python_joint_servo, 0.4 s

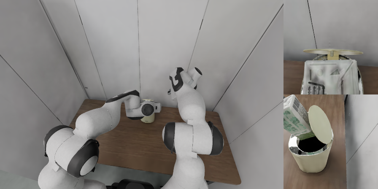R joints 20 12 -34 -101 42 108 -69, 626 -269 295, 14 52 -84, 99 -8 12, 0. L joints -6 5 -27 -123 61 155 -34, 535 -95 245, 68 -3 -73, -6 -100 -1, 40. Camera -74 -61 1019, 69 1 -73, 0 -100 -1
right.servo_j([0.355, 0.211, -0.586, -1.764, 0.726, 1.879, -1.212])
right.gripper.move(0.000)
left.servo_j([-0.110, 0.084, -0.474, -2.153, 1.058, 2.697, -0.596])
left.gripper.move(0.040)

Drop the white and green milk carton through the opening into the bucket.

right.servo_j([0.356, 0.209, -0.586, -1.767, 0.724, 1.881, -1.212])
left.servo_j([-0.126, 0.095, -0.460, -2.146, 1.096, 2.718, -0.625])
left.gripper.move(0.034)
